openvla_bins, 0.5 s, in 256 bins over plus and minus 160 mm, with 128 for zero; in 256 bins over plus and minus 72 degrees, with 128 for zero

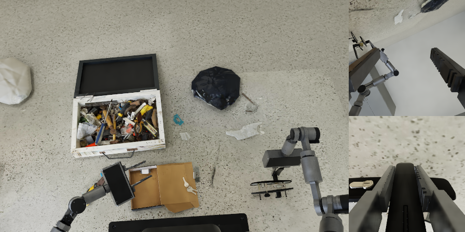R 480 273 1361, 2 65 76, 100 -6 2, 22. L -122 230 1230, 83 -34 45, -39 -92 2, 60. Camera 1428, -1 -46 -89

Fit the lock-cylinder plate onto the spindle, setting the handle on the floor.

128 138 147 128 128 128 1 128 128 128 128 128 128 166
